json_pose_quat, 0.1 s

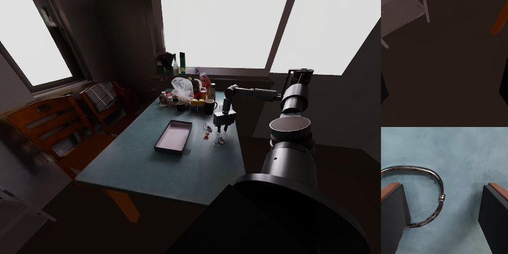R 523 -700 21, 0 0 -100, -41 -91 0, 44. L 666 462 -240, 76 1 -65, 1 -100 0, 72. Base. Head -41 36. Camera 129 -49 567, 61 -53 -58, -66 -75 0
{"right": {"position": [0.523, -0.700, 0.021], "rotation": [0.000, -0.978, 0.208, -0.001], "gripper": 0.044}, "left": {"position": [0.666, 0.462, -0.240], "rotation": [0.002, -0.910, -0.005, -0.415], "gripper": 0.072}, "base": [0.000, 0.000, 0.000], "head": [-0.712, 0.620]}

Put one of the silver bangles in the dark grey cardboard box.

{"right": {"position": [0.523, -0.700, 0.020]}, "base": [0.000, 0.000, 0.001]}
